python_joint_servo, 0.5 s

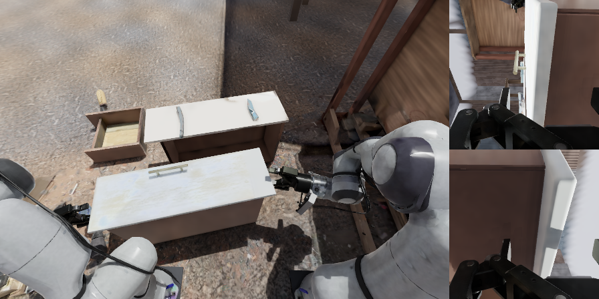R joints -10 15 -4 -153 89 87 -79, 387 -122 375, 21 98 2, -1 -2 100, 88. L joints 53 35 23 -121 -46 62 79, 243 532 359, 39 -92 1, -1 -2 -100, 88. Camera 3 7 1111, 57 5 -82, 3 -100 -4
right.servo_j([-0.173, 0.268, -0.074, -2.669, 1.559, 1.519, -1.386])
right.gripper.move(0.088)
left.servo_j([0.928, 0.607, 0.401, -2.109, -0.797, 1.079, 1.384])
left.gripper.move(0.088)

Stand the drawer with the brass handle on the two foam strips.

right.servo_j([-0.141, 0.257, -0.048, -2.677, 1.637, 1.566, -1.380])
right.gripper.move(0.011)
left.servo_j([0.904, 0.534, 0.406, -2.195, -0.833, 1.123, 1.367])
left.gripper.move(0.013)
